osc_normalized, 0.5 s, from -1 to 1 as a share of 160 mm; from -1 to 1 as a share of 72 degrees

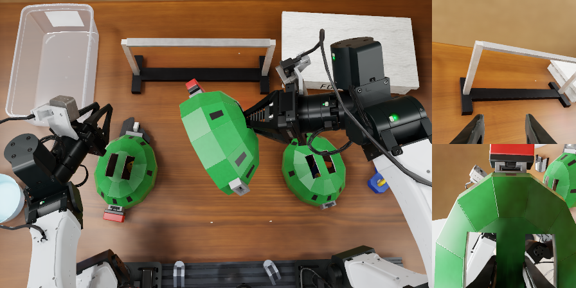R 250 -23 337, 5 92 -39, -8 -38 -92, 18. L 333 261 203, 89 -39 -22, -30 -88 37, 32. Camera 30 32 894, 31 -1 -95, -2 -100 0

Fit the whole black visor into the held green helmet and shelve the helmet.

[0.000, 0.000, 0.000, 0.000, 0.000, 0.000, 1.00, -0.067, 0.602, -0.426, 0.252, 0.054, 0.047, 0.29]
